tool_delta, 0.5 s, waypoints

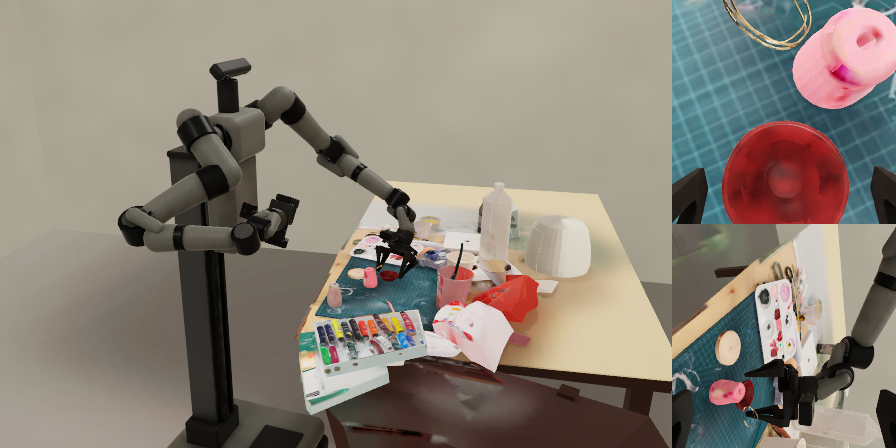R -128 615 1699, 31 39 87, 28 -91 31, 89. L 166 828 1844, -39 80 -46, -77 -2 63, 80. Camera 861, 0 34 94, 100 0 0

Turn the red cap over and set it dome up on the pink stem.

R500500500500500500500 L500498508501500500499
